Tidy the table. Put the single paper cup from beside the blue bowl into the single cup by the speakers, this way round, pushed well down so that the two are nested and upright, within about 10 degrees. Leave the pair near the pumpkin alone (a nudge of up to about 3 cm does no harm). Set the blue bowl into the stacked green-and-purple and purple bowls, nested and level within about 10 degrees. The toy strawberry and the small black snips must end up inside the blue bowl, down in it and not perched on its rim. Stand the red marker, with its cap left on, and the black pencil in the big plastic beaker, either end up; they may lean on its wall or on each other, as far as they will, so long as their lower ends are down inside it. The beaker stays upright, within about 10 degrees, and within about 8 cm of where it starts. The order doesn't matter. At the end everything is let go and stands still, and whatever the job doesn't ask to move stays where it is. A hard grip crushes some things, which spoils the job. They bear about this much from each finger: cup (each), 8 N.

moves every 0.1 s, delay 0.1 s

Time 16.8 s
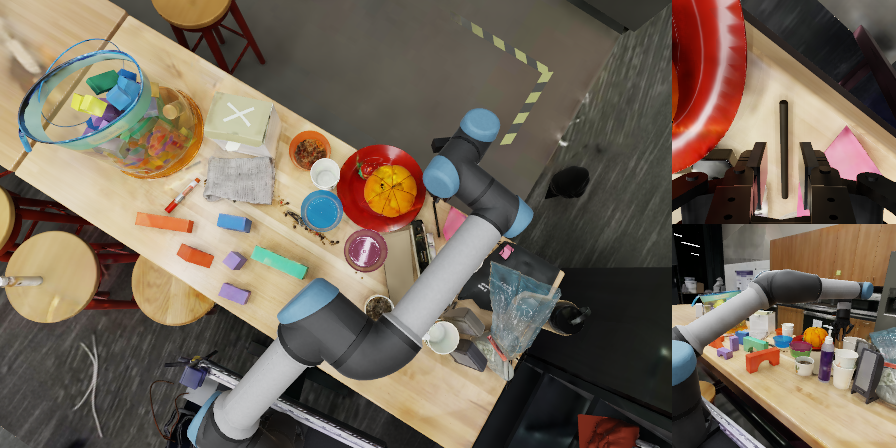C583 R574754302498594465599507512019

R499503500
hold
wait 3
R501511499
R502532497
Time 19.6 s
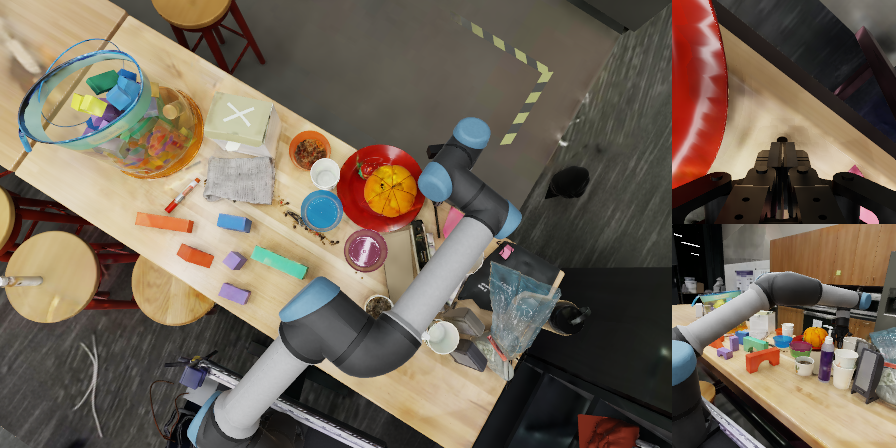C583 R574765302498594465599507513001

hold
R500493500
R500486500
R500472500
R500460501
R501450502509499501499
R501448502517498502499
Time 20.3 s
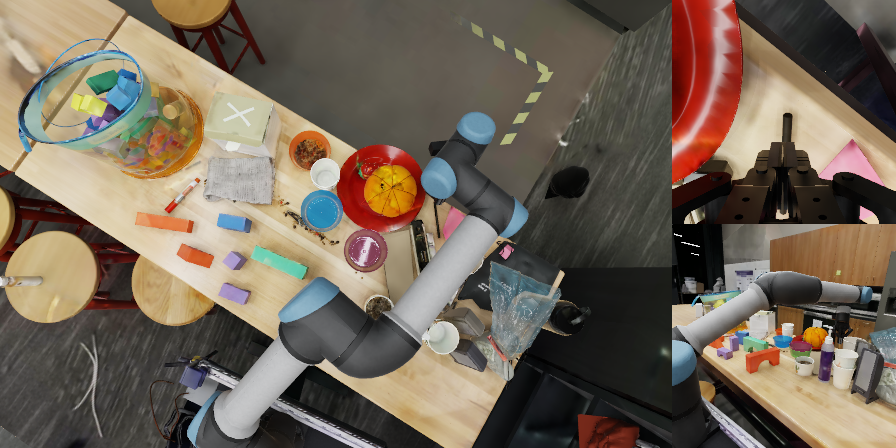C583 R574757302497594465599508513001

R501445502524498503499
R501445502524498503499
R501446502524498503499
R501446501523497503499
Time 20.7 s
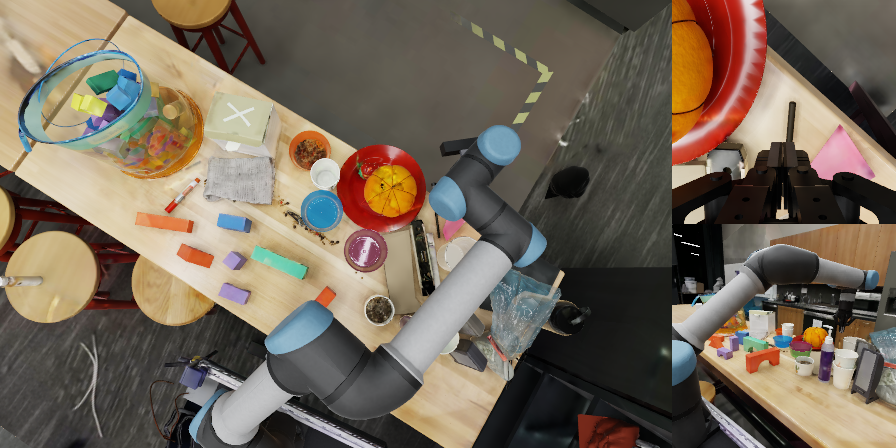C583 R574740303494599490598508517001

R501446501523497503499
R501446501523497503499
R501463501515498502499
R501481500507499501499
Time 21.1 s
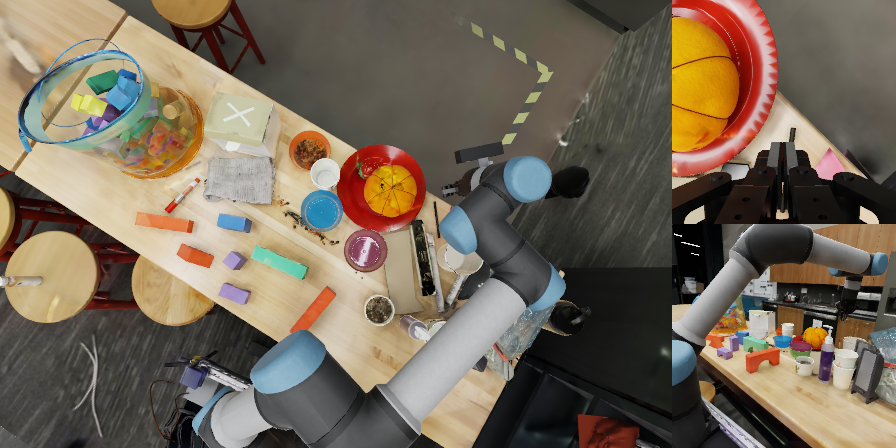C583 R574723303489598517597506523001

R501494499
R501496499
R501495499
R501495499
R501496499
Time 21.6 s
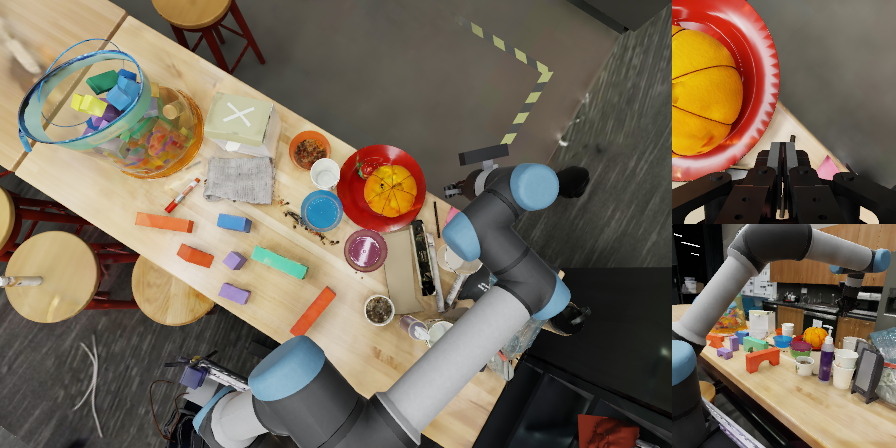C583 R574721303489597520597506523001

R500497500
R500498500
hold
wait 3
R501492501492502498518
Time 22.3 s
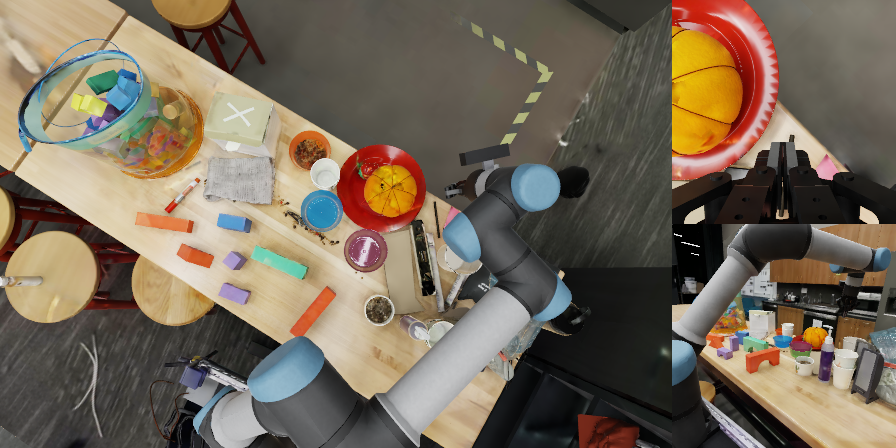C583 R574720303489597521597506523001

R502485501484503497518
R502488502486503497516
R500499501493501500500
R499505501
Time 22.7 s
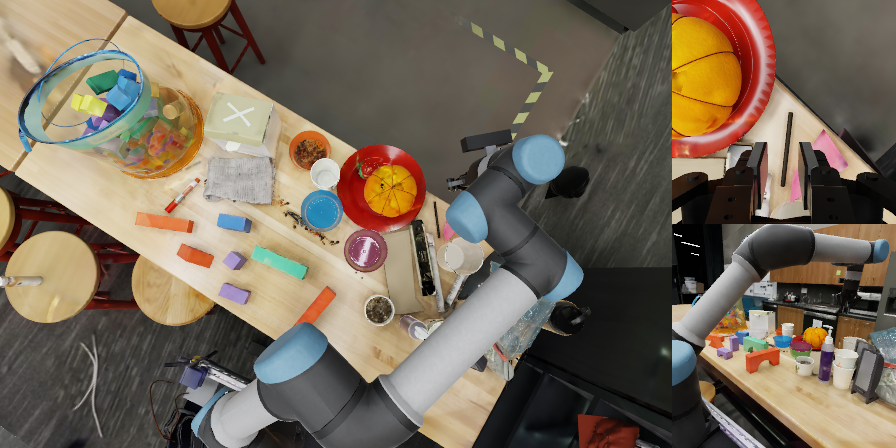C583 R574715303492599508598506520019

R499504501
R500506501
R500506501
R500504500
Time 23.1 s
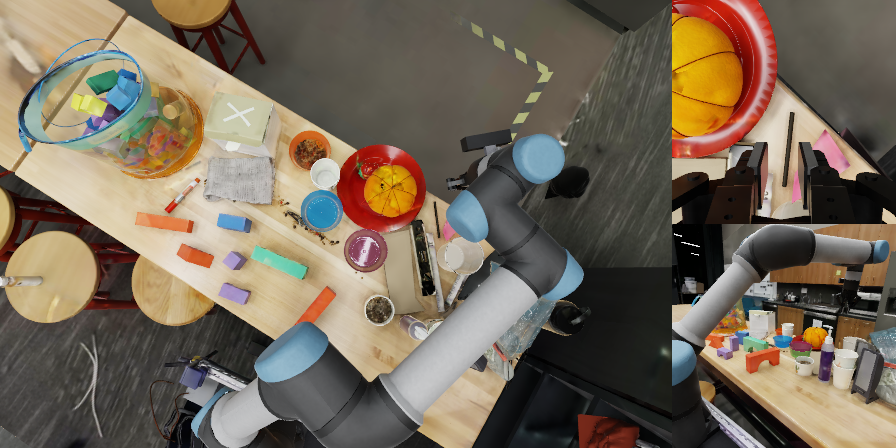C583 R574715303492599507598507520019

R500503500
R500502500
hold
hold
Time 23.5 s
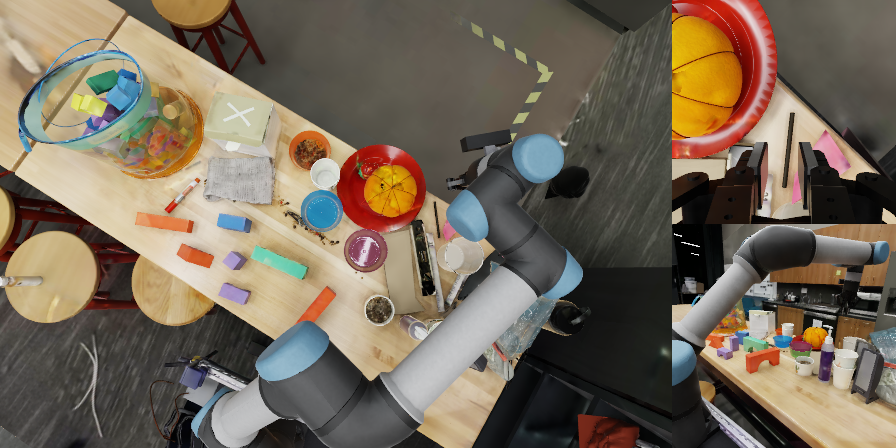C583 R574716304491599507598507520019

hold
R501512500496501500500
R502542501487503499500
R503577501476505498500
R501598499469506496500
R499593496470505495500
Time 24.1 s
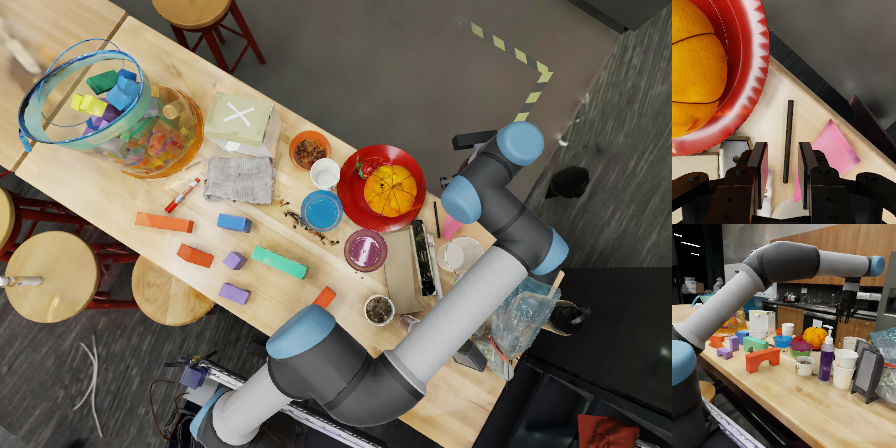C583 R575733304493599488599509514019

R497566496479502495500
R498532498490501497500
R499508500
hold
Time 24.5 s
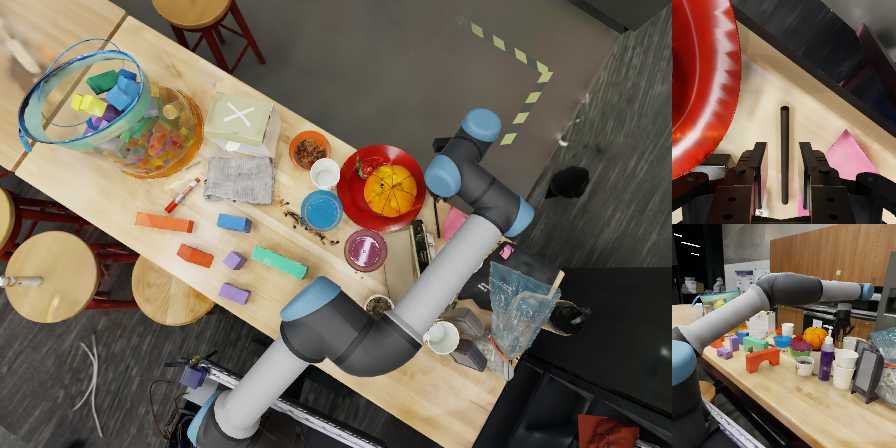C583 R574755302497594465599507509019

hold
hold
R501512498500498501500
R500534495500496501500
R500542492500496500500
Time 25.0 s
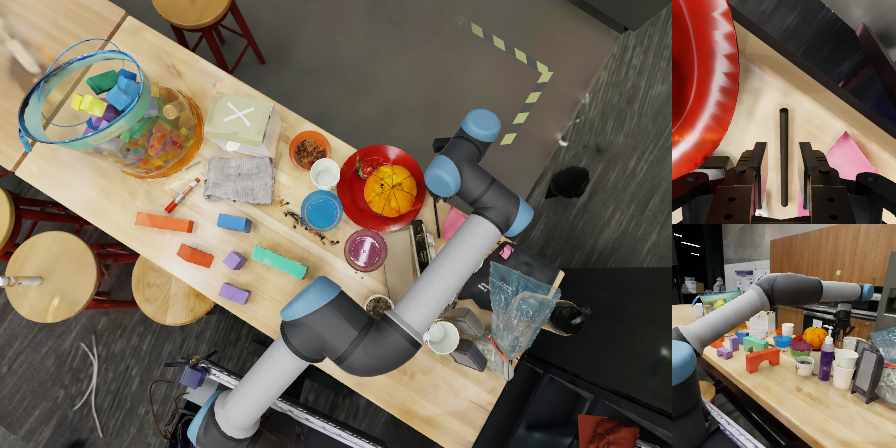C583 R574758302497594465599507510019

R500525494
R501503498
R501497499
R500499497
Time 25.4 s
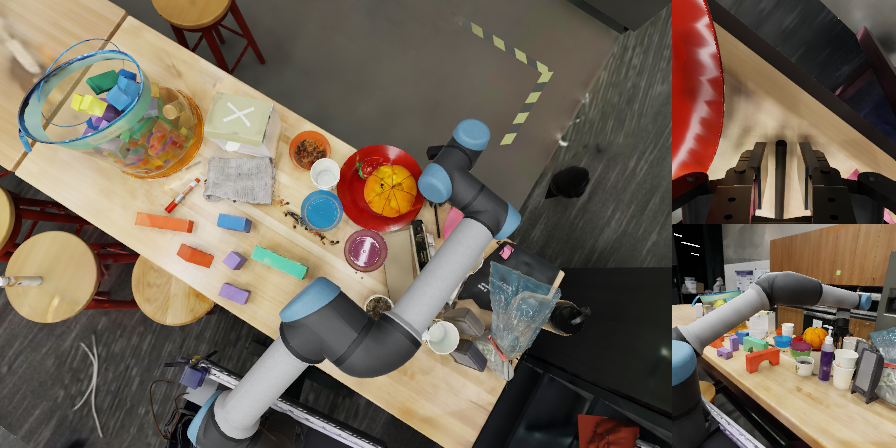C583 R574766301498594465599507513019

R501498499
R501498499
R501498499
hold
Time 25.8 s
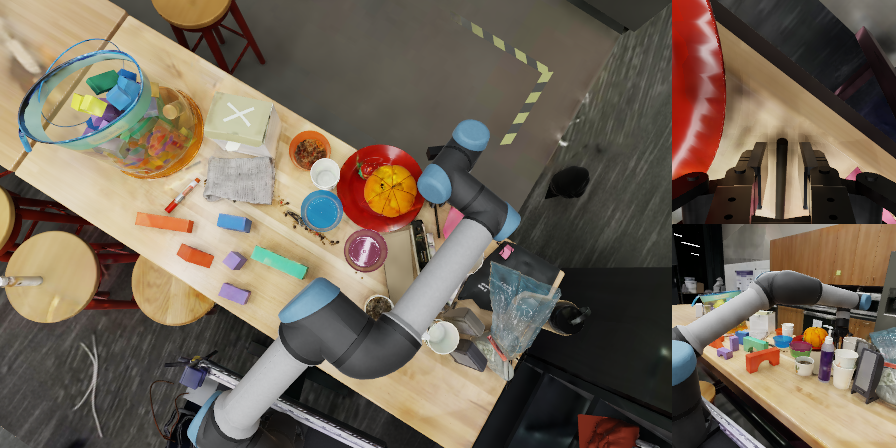C583 R574766301498594465599507513019

hold
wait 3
R500499500500500500481
R500499500500500500481
R500499500500500500484
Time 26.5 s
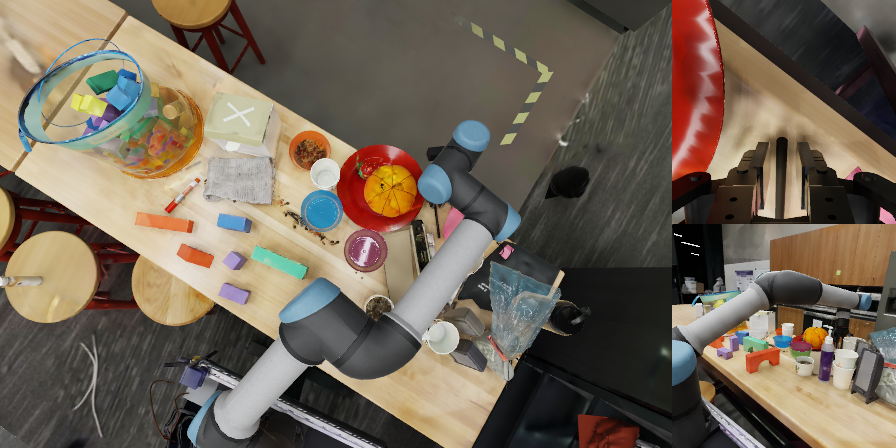C583 R574766301498594465599507513011

R501499500500500500494
R501499500500500500494
R500499500500500500494
hold
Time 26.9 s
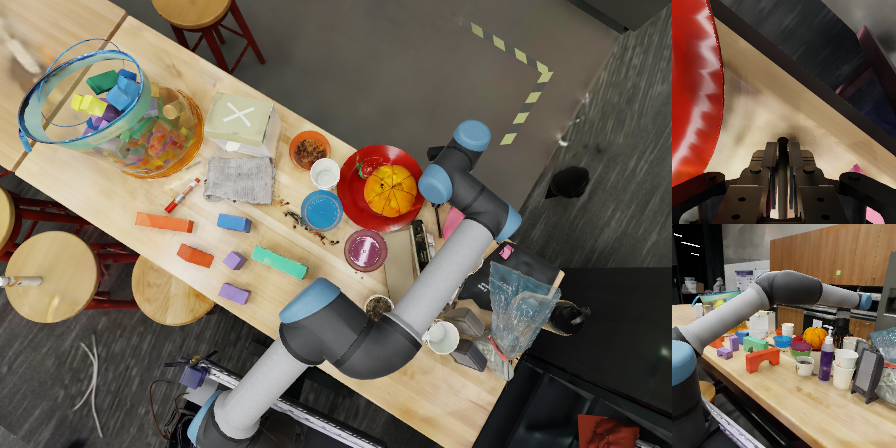C583 R574766301498594465599507513006

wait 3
R500493500
R500486500
R500471500
R500462501
R495455499509499501494
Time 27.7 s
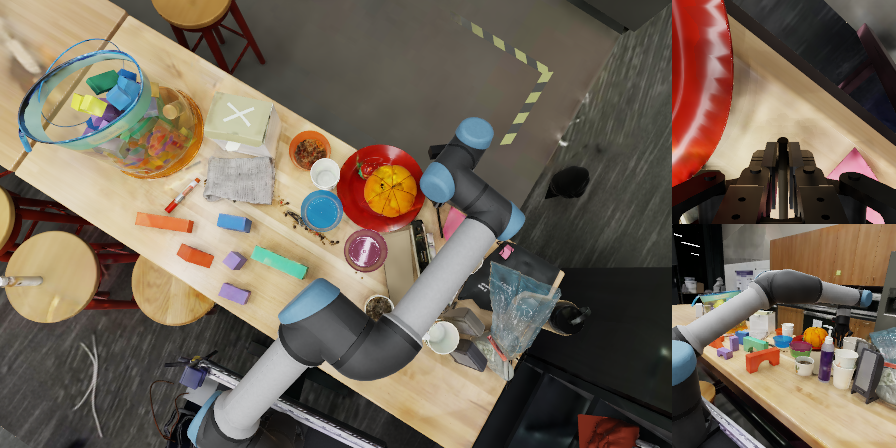C583 R574760300497593464599507513006

R490454498517498502494
R482454494523497504494
R479456493523497504494
R475460491523497504494
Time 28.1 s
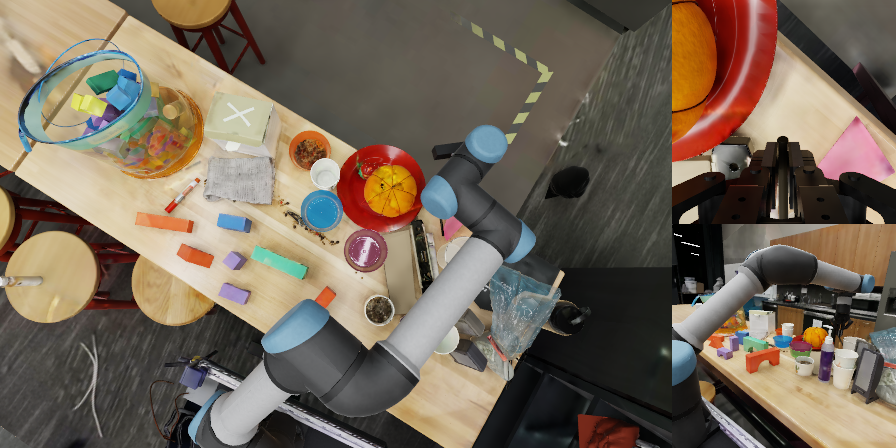C583 R570745299495598483598508517006

R475460491523497503494
R475460491523497503494
R475460490522497504494
R475460491522498504494
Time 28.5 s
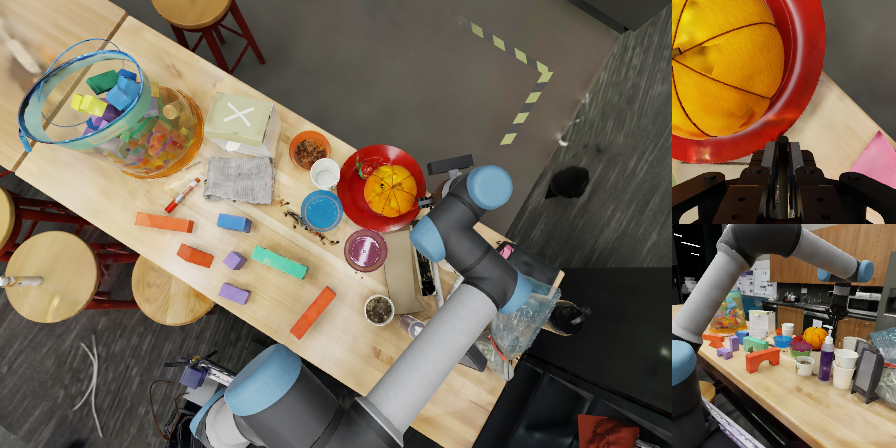C583 R561730296491599512597506522006

R475461491522498504494
R485475494515499502494
R494489497507499501494
hold
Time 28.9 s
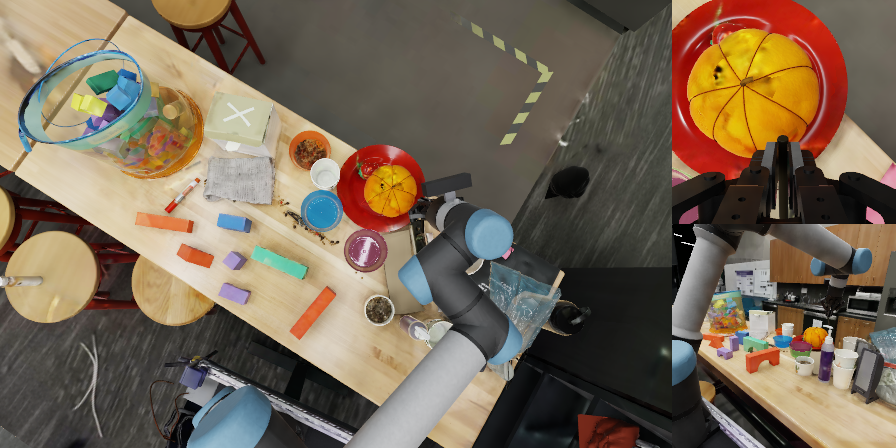C583 R554719294487593534597504526006

hold
hold
R509498493502499501494
R531491475508498504494
R557481451516497506494
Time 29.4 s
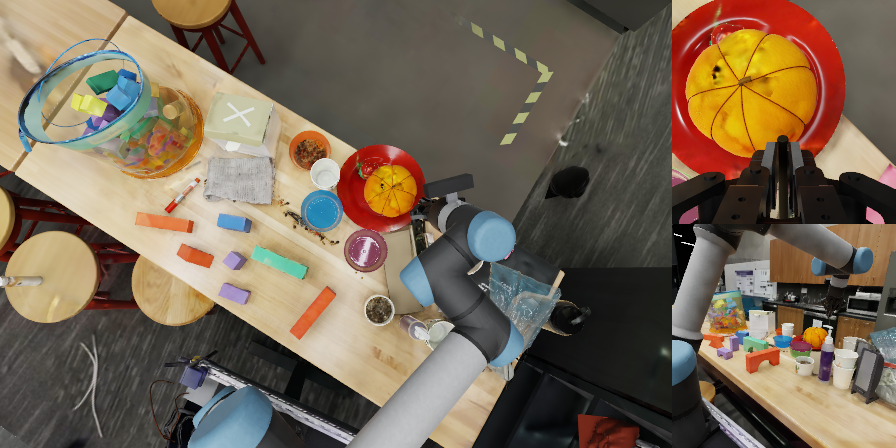C583 R556718292486592536596504527006

R573472434523497505494
R570469433524498502494
R549476450518500500494
R523488476509500500494
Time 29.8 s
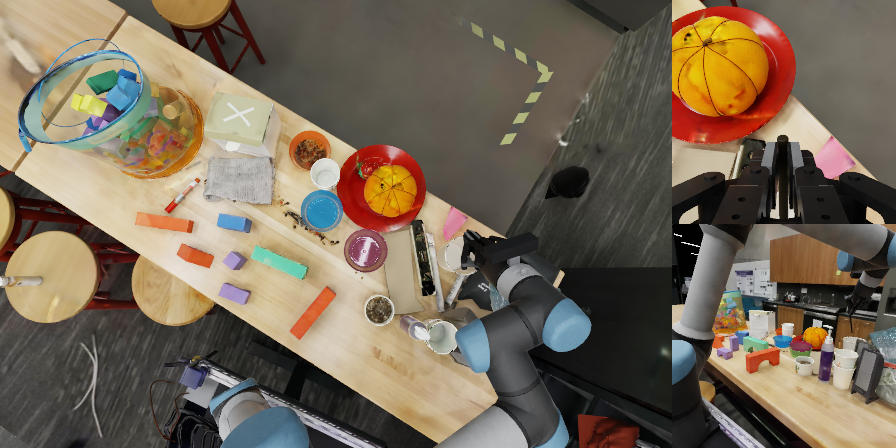C583 R579709271480579557595502530006

R505497494
R499499500
hold
hold
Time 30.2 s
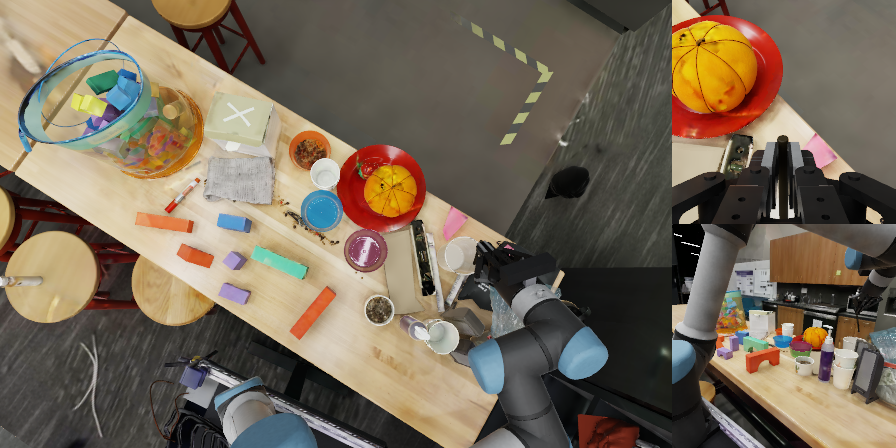C583 R583707267481576561595500530006

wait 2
R501511501
R503538502
R504571502
R501592501
R497590499
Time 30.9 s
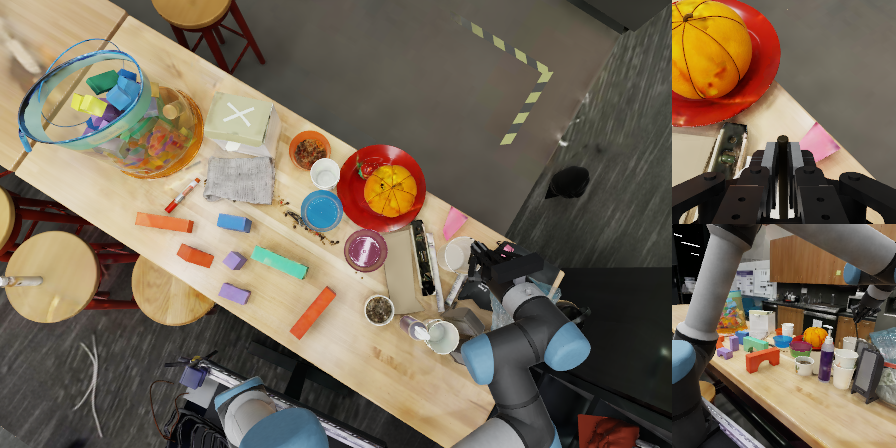C583 R584722267481576561595500530006

R495566498
R497533499
R499511500
R500503500
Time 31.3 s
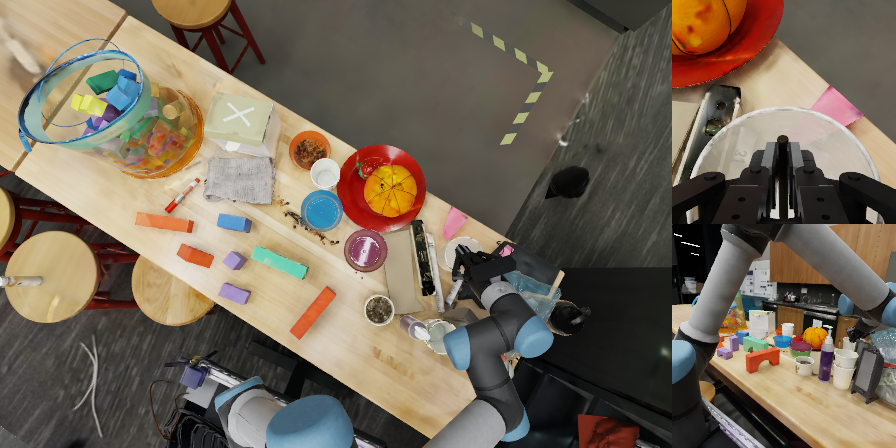C583 R582742267481576561595500530006

R500504500
R500504500
R500503500
hold
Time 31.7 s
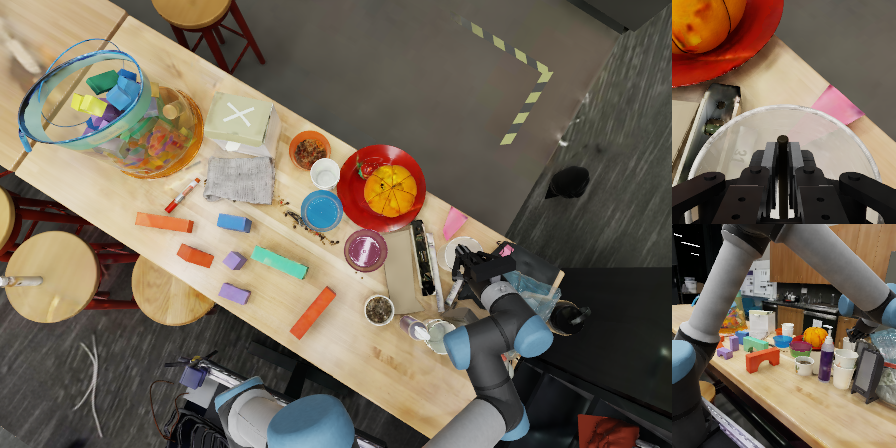C583 R582743267480576561595500530006

hold
hold
R500500500500500500518
R500500500500500500518
R500499500500500500518
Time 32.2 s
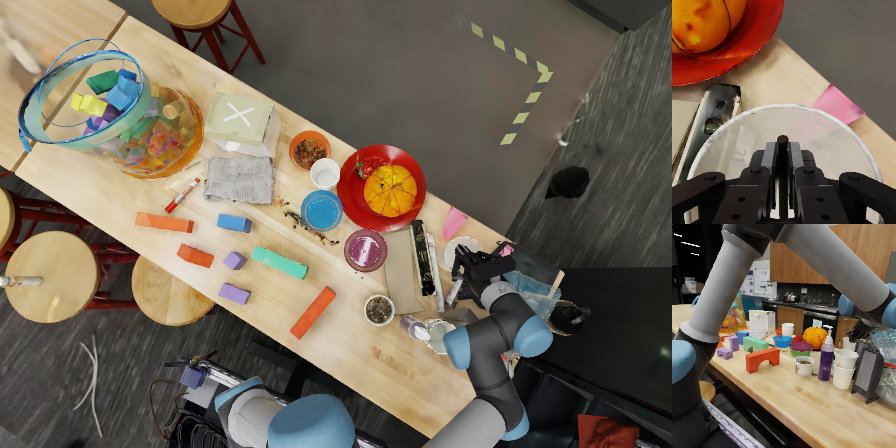C583 R582743267480576561595500530012

R500499500500500500506
R501493498
R502487496
R504471490
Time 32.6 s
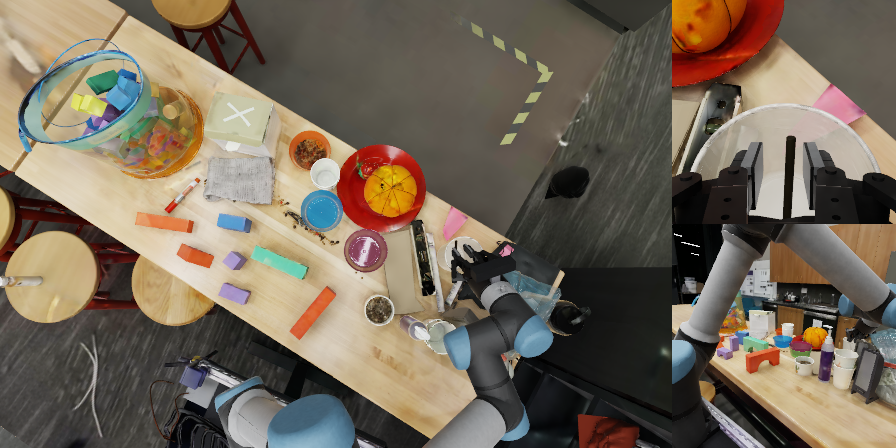C583 R582742266480576561595500530024

R505458486
R500456490498494494500
R494463497497488488500
R487472502496483484510
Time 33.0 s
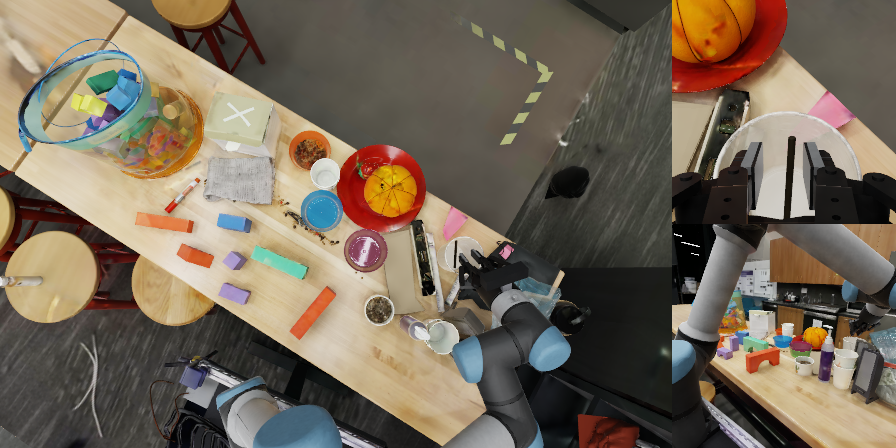C583 R583731263480578559594498534024

R484473502496483484510
R489481502497489490509
R495488501499495495500
R500495501
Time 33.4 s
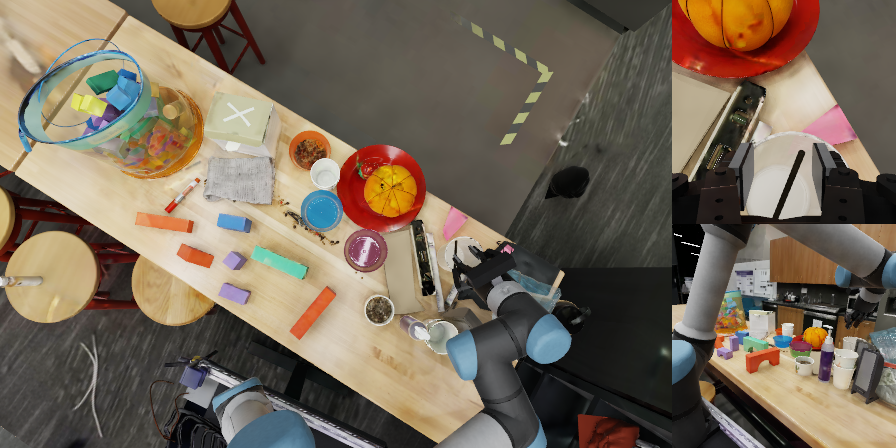C583 R578724263483583552585486550034

R500496500
R501496500
R501496500
R500497500
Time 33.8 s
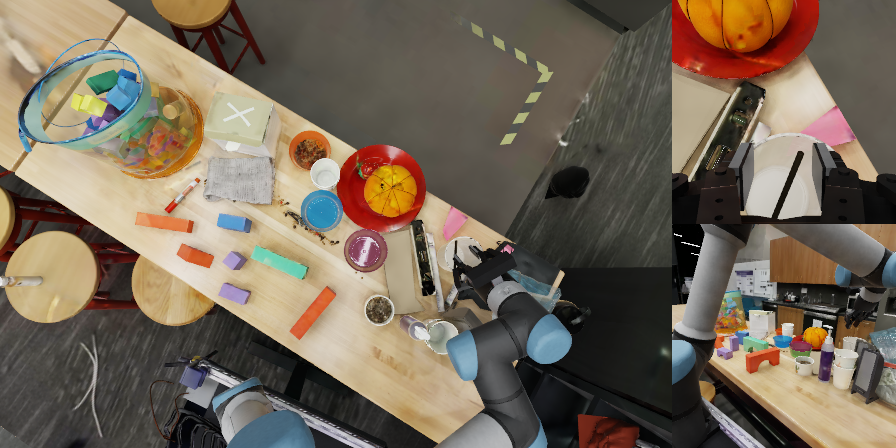C583 R578724263483583553585486550034

R500498500
hold
hold
hold
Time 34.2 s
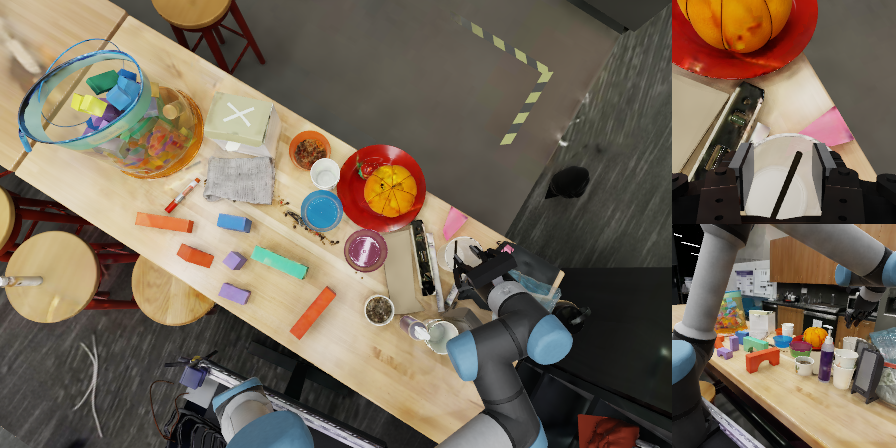C583 R579723263483583553585485550034

R493502504499499499500
R473510514497494496500
R444520527495488491500
R415529537493481486500
R394534539492477483500
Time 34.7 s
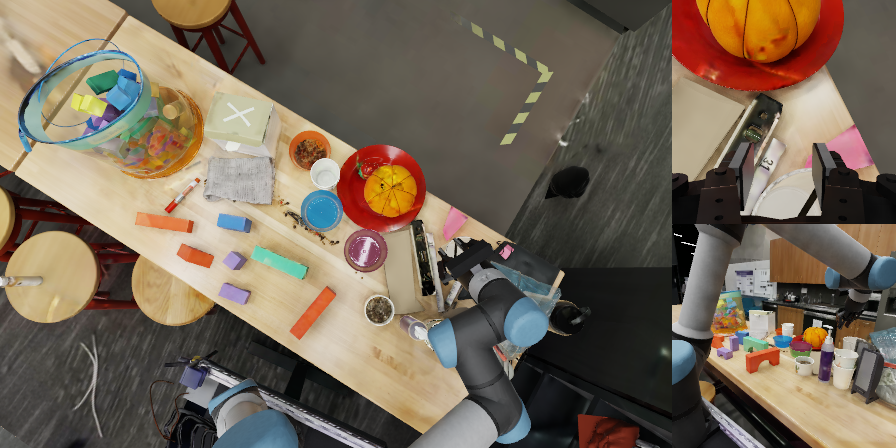C583 R566728270484587548579482559034

R380536533492474480500
R375535523493474479500
R377530512495474478500
R387525502497476479500
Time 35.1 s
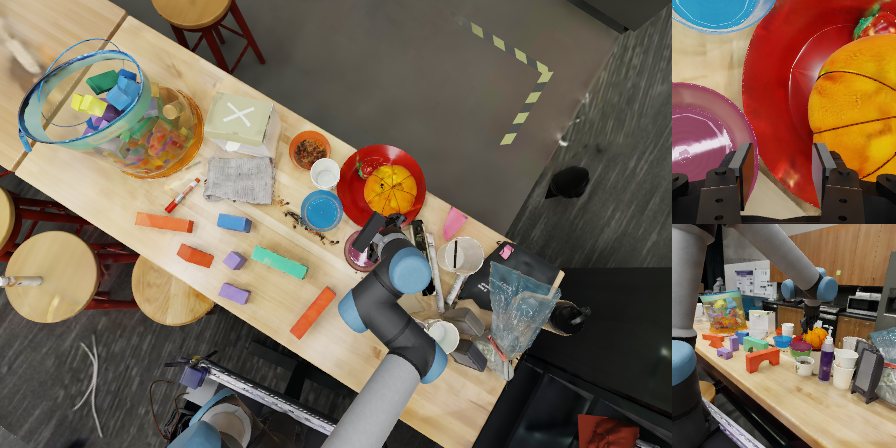C583 R524740281494593535551473582034

R404519494498480482500
R426514490499485486500
R454508492500490491500
R479504495500495496500
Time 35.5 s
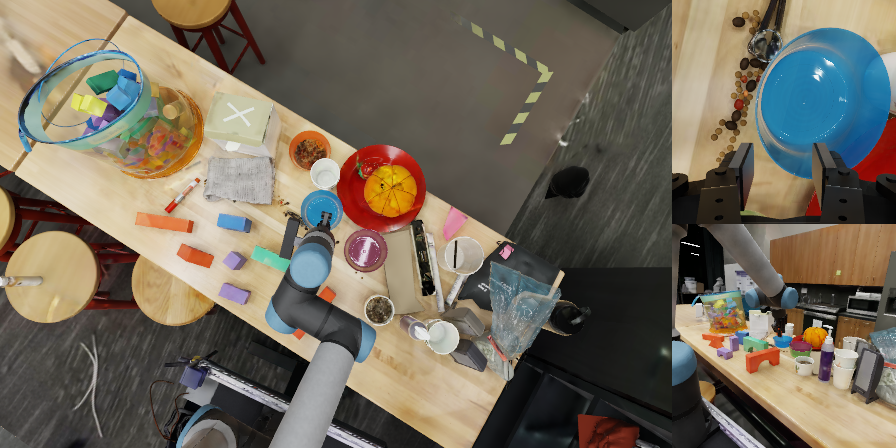C583 R492747280506594533524467591034

R495501499
hold
hold
hold
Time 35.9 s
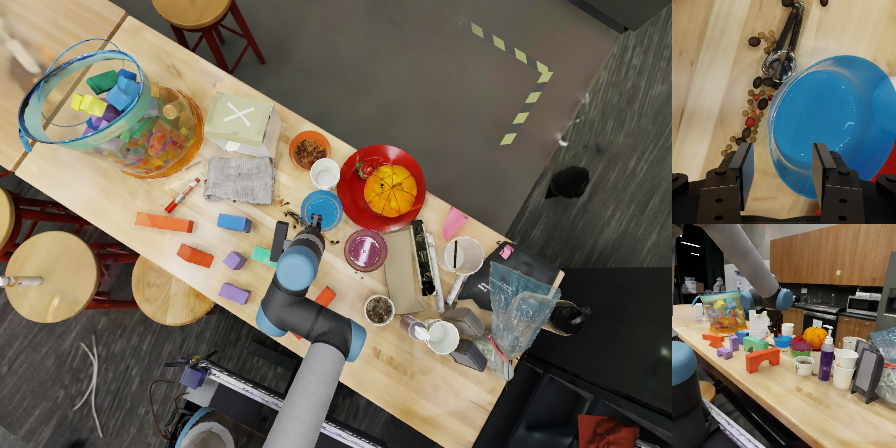C583 R489747279507594533520466592034

hold
R500512502
R501534505
R501544505
R500531502
R499511500
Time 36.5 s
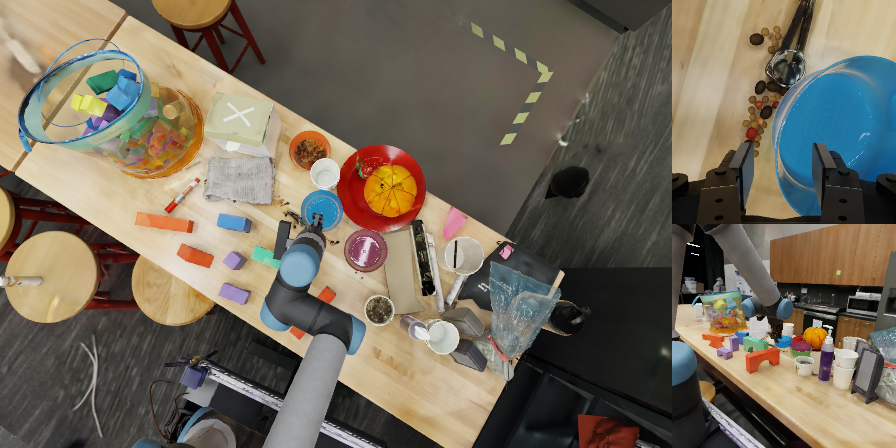C583 R489757281507594533520466592034

R499503499
R499502499
R500502499
R500502499
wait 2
R500501500500500500466
R500501500500500500466
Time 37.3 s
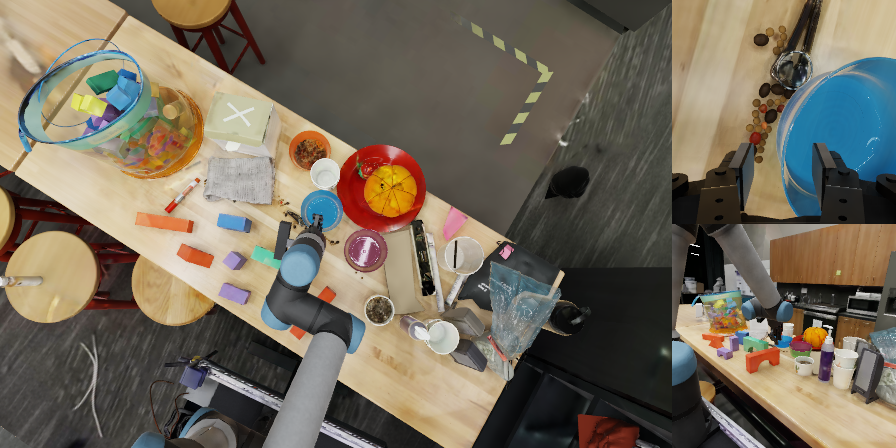C583 R489758280507594533520466592033

R500501500500500500469
R500501500500500500485
R500501500500500500495
R500501500500500500495
